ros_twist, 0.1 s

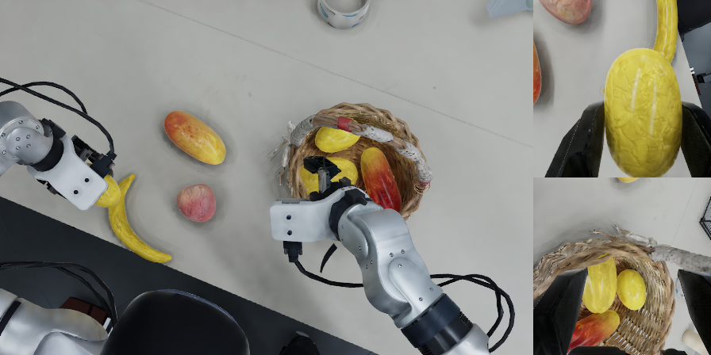R 300 -40 157, 36 54 -77, 73 35 59, 62. L 199 244 99, -3 -39 -92, -94 33 -11, 43. Camera 113 -51 921, 22 9 -97, 37 -93 0

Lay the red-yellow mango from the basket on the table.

right_twist: {linear: {x: 0.070, y: -0.095, z: -0.055}, angular: {x: -0.05, y: 0.23, z: -1.22}}
right_gripper: {position: 0.063}
left_twist: {linear: {x: 0.000, y: 0.000, z: 0.000}, angular: {x: 0.00, y: 0.00, z: 0.00}}
left_gripper: {position: 0.000}
